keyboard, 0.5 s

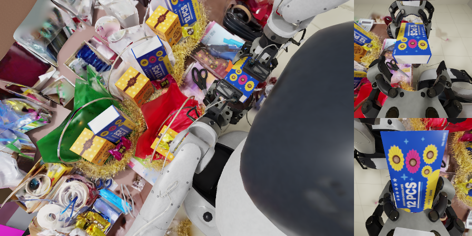R 228 784 272, -28 87 -41, -81 1 58, 104. L 174 762 192, 55 41 73, 80 -2 -60, 119. Camera 975, 0 99 15, 100 0 0

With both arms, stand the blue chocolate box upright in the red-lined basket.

R> x6 L> d15 f5 w20
